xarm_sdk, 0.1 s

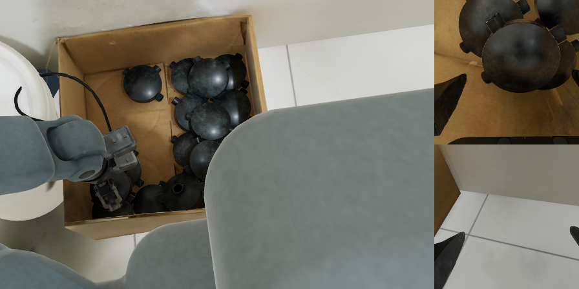R 309 -335 237, 79 21 -57, 26 -97 1, 101. L 266 276 121, -1 3 -100, -95 -33 0, 100. Camera 36 73 1245, 24 -3 -97, -14 -99 0
right.set_servo_cartesian([309.1, -335.0, 237.2, 179.4, -55.3, 15.7])
right.set_gripper_position(850)
left.set_servo_cartesian([265.9, 275.8, 120.8, -179.8, 2.0, -71.0])
left.set_gripper_position(841)

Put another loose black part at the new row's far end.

left.set_servo_cartesian([264.1, 275.8, 119.8, -180.0, 2.2, -71.1])
left.set_gripper_position(850)
